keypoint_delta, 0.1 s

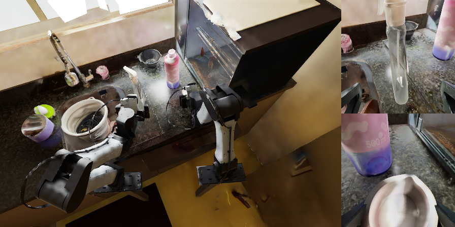R 76 802 590, -23 35 91, 97 0 24, 64. L -178 696 458, 1 27 96, 100 0 -1, 97. Camera 833, -1 87 50, 100 2 0

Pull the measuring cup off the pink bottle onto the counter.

R501510500540505507461505488 L499506501502504500493503499
